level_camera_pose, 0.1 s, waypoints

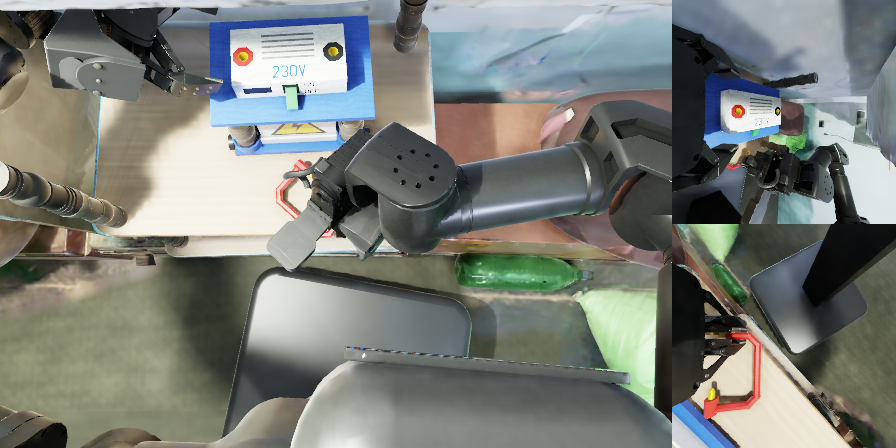R 1 701 109, -8 99 -14, -74 3 67, 11. L -140 507 308, 87 49 4, 5 0 -100, 100. Camera 730, 0 99 16, 100 0 0
R500675277492599486426503567011 L465627327587549504505500400100

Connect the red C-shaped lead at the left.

R500678277492599486425503567000
